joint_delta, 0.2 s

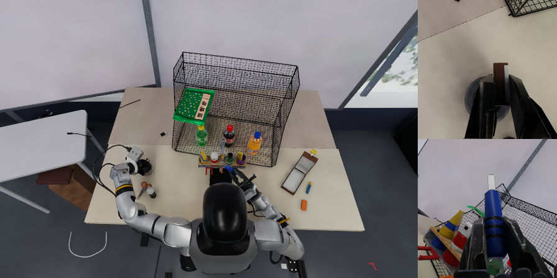R joints 3 -39 19 -23 -6 -36 -2, 242 -49 208, 60 66 44, 38 -73 57, 16. L joints -38 70 -15 43 -32 24 -64, 347 334 86, 63 -39 -67, -51 -86 3, 13. Camera -150 38 1027, 55 1 -83, 0 -100 -1

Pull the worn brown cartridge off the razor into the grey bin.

R500500500500500500500484 L488490484544530473505487
